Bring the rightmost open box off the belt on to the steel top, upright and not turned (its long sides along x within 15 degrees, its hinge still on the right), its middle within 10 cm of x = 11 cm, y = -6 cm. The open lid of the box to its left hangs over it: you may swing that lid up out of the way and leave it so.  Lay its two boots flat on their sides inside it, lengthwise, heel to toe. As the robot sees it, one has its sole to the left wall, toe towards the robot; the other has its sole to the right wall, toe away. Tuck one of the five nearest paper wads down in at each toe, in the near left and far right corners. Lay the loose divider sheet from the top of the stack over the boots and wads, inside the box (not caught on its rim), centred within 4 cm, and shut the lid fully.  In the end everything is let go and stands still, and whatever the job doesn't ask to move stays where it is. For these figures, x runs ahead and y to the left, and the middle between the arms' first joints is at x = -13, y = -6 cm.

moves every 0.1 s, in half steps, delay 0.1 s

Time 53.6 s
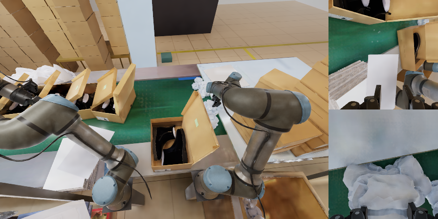C552 R598718425476597498493496400056 L336648359575564487564424489035

hold
hold
R504482500
R510462501
R520422501
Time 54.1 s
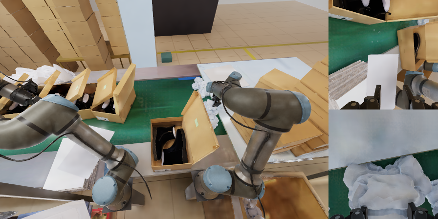C552 R598717425476597497493495400056 L336648359575564487564424489035

R528394503
R528370503
R524364503502496498490
R500378502502490496490
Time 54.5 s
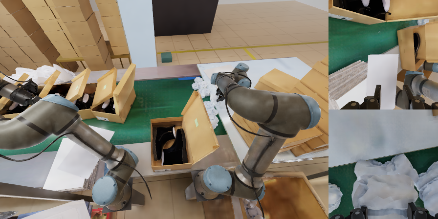C552 R602698426476597497493495400056 L336648359575564487564424489035

R478396501504484496490
R436426499504474494490
R410442499506468492490
R376468498507460488490
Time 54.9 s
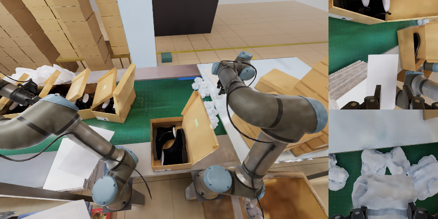C552 R597681426479598497505498400056 L336648359575564487564424489035

R362482495507456488490
R350492494507452488490
R352490495509452488490
R350492494509452488490
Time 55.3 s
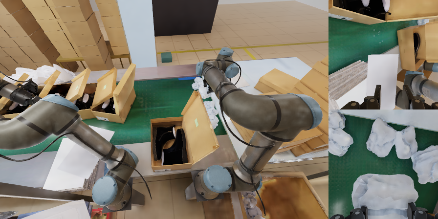C552 R572678425487599496532500405056 L336648359575564487564424489035

R350492494509452488490
R354492487507450488490
R361492479506448490490
R374494464506442492490
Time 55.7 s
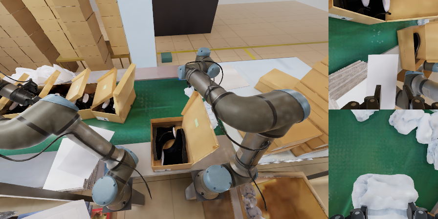C552 R545677424495600498559501419056 L336648359575564487564424489035

R380496452504438494490
R393496435504432494490
R400494423504430496490
R415498406502426498490
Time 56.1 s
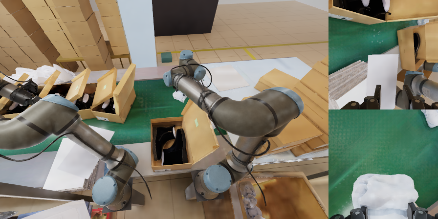C552 R524676414500600499586500449056 L336648359575564487564424489035

R421498396500426502490
R432502386498434504490
R434504381496442506490
R444510373494456510490
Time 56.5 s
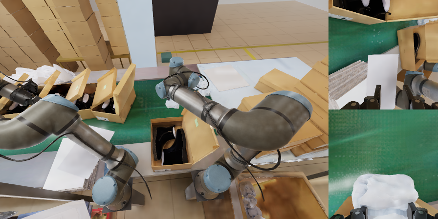C552 R510677395499600499600501491056 L336648359575564487564424489035

R451512365489466511490
R461516358485482515490
R465518354483490515490
R469520352483496517490
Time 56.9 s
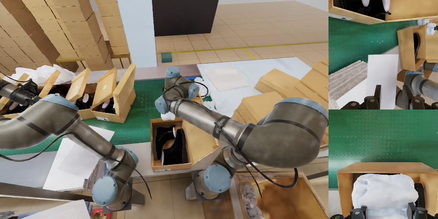C552 R501679371492599491599509510056 L336648359575564487564424489035

R472520350483496517490
R472520350481496517490
R472522350481496517490
R470520350481496517490
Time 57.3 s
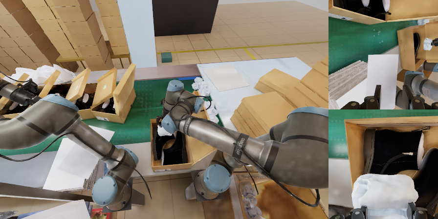C552 R496683344482596479597520510056 L336648359575564487564424489035

R472520350481496517490
R473518360481496515490
R476518373483498513490
R481514405487498511490
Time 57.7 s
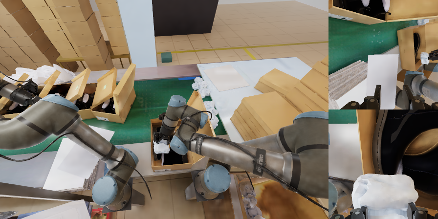C552 R491687318473591468595531510056 L336648359575564487564424489035

R488510429492498508490
R494504466
R497502484
hold
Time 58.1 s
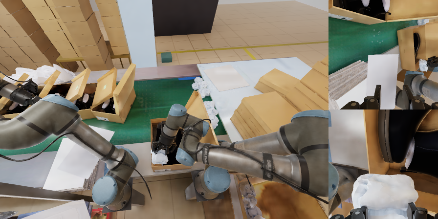C552 R488689306470588463593536509056 L336648359575564487564424489035

hold
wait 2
R500520498
R500540498
R498568494
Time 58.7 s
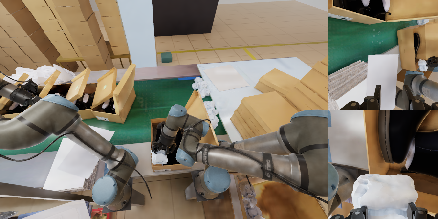C552 R488691306470588463593536509056 L336648359575564487564424489035

R497578490
R495574484
R493562482
R495552488
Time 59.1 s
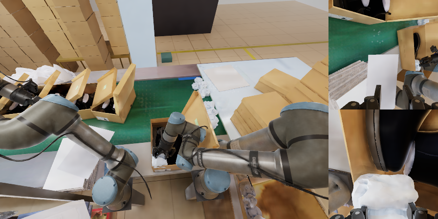C552 R487704304470588463593536509056 L336648359575564487564424489035

R498554494
R500552500
R500552500
R508532500500502500515
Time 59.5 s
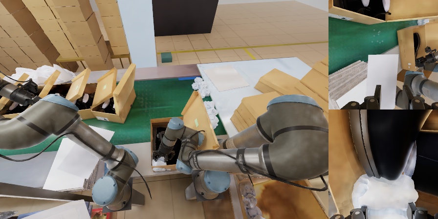C552 R487713303470588463593536509055 L336648359575564487564424489035

R516516501500502500515
R518496503500500494526
R516490503501500488521
R508490504503500490511
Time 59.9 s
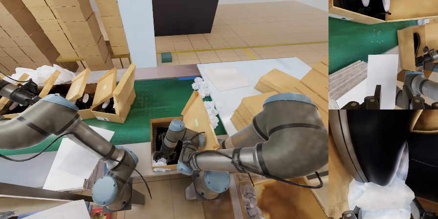C552 R489716303472588463594534508076 L336648359575564487564424489035

R504496502
hold
hold
hold
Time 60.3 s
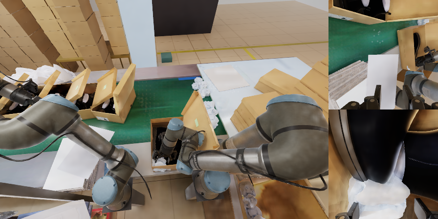C552 R490715303474590464595531509082 L336648359575564487564424489035

hold
hold
hold
hold
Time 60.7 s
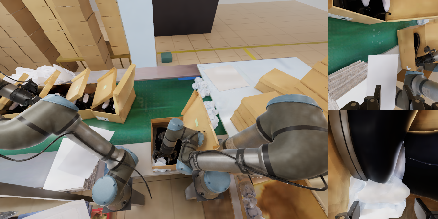C552 R490715303474590464595531509082 L336648359575564487564424489035

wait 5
R500480500500500498500
R500460500500500494500
R498420500501500490500
R500398500501500486500
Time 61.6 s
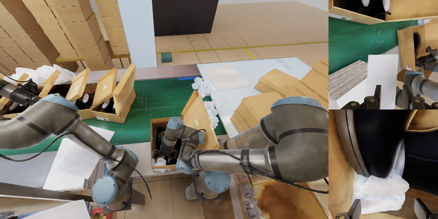C552 R491709303477590464596527509082 L336648359575564487564424489035

R501386522505498486500
R504394544507498486500
R508420588513496489500
R512442615514494491500
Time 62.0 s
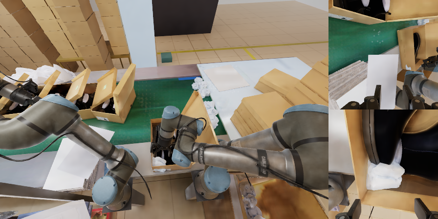C552 R491692308485593466598520510082 L336648359575564487564424489035

R515464639518492493500
R515470645516492495500
R514472649518494495500
R514474649518494495500
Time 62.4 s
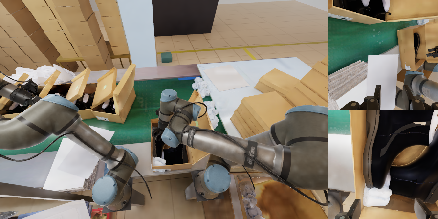C552 R494684332491597476598514517082 L336648359575564487564424489035

R515472647518492493500
R514474649518492493500
R516472649516492495500
R519474647518494495500
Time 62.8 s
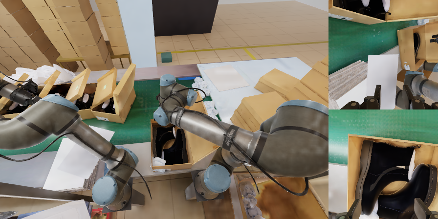C552 R497679359495599487597508523082 L336648359575564487564424489035

R525474645514492499500
R531478642514492501500
R543480640510492504500
R549484637510494506500
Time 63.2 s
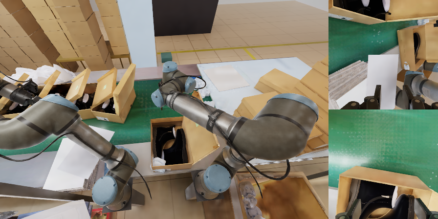C552 R502674388496600497596505528082 L336648359575564487564424489035

R561486633505492512500
R568488630503492516500
R578492620501492518500
R585498610501492518500
